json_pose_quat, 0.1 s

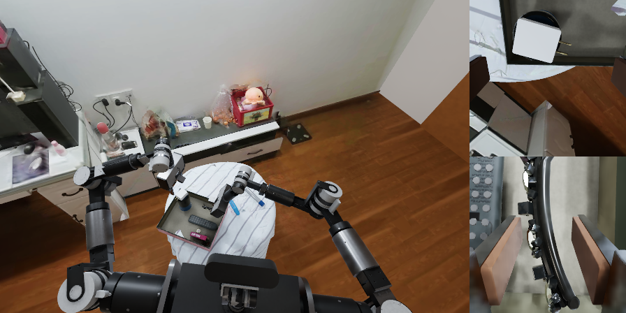R 437 151 77, 8 41 -91, 98 -21 0, 29. L 454 320 235, 0 0 -100, -97 25 0, 74. Camera -72 18 1165, 62 4 -78, 10 -99 3
{"right": {"position": [0.437, 0.151, 0.077], "rotation": [0.138, -0.758, -0.615, -0.167], "gripper": 0.029}, "left": {"position": [0.454, 0.320, 0.235], "rotation": [0.000, -0.614, 0.790, 0.001], "gripper": 0.074}}

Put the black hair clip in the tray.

{"right": {"position": [0.437, 0.151, 0.065], "rotation": [0.137, -0.758, -0.615, -0.168], "gripper": 0.000}, "left": {"rotation": [0.001, -0.614, 0.790, 0.001]}}
